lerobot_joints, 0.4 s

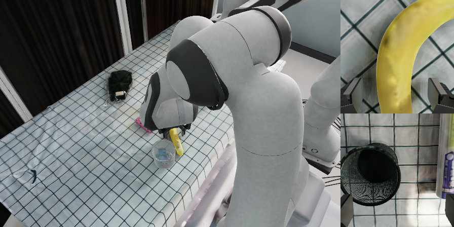R joints -8 -12 5 -150 2 138 -51, 419 -265 184, 0 0 -100, 4 -100 0, 85. L joints 2 18 -20 -147 21 163 -43, 408 84 20, 0 0 -100, -62 -78 0, 62. Camera 18 548 880, 42 -48 -77, -75 -66 -1
{"right_j1.pos": -7.6, "right_j2.pos": -12.3, "right_j3.pos": 5.4, "right_j4.pos": -150.3, "right_j5.pos": 1.8, "right_j6.pos": 138.1, "right_j7.pos": -50.8, "right_grip.pos": 100, "left_j1.pos": 1.6, "left_j2.pos": 18.1, "left_j3.pos": -19.6, "left_j4.pos": -147.0, "left_j5.pos": 20.5, "left_j6.pos": 163.2, "left_j7.pos": -43.3, "left_grip.pos": 73}

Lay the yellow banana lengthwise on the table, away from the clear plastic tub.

{"right_j1.pos": -7.7, "right_j2.pos": -12.2, "right_j3.pos": 5.4, "right_j4.pos": -150.3, "right_j5.pos": 1.8, "right_j6.pos": 138.2, "right_j7.pos": -51.1, "right_grip.pos": 53, "left_j1.pos": 1.6, "left_j2.pos": 18.1, "left_j3.pos": -19.6, "left_j4.pos": -147.0, "left_j5.pos": 20.5, "left_j6.pos": 163.2, "left_j7.pos": -43.3, "left_grip.pos": 26}
